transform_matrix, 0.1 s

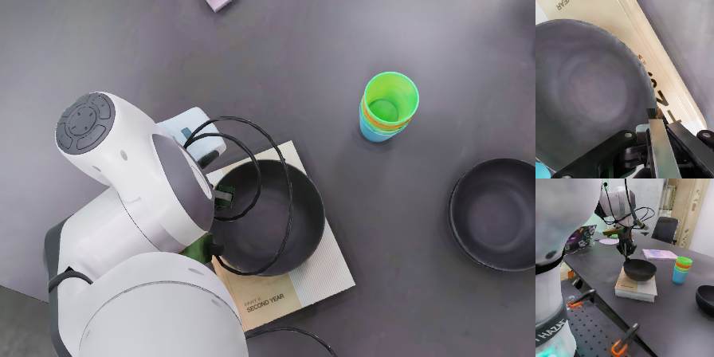R 481 213 106, 2 -28 -96, -6 96 -28, 3. Camera 335 88 1061, 21 5 -98, 25 -97 0
matrix: -0.998 -0.060 0.018 0.481 -0.063 0.958 -0.281 0.213 -0.001 -0.282 -0.959 0.106; gripper: 0.003

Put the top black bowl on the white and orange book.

matrix: -0.998 -0.060 0.018 0.481 -0.063 0.958 -0.281 0.213 -0.001 -0.282 -0.959 0.105; gripper: 0.031
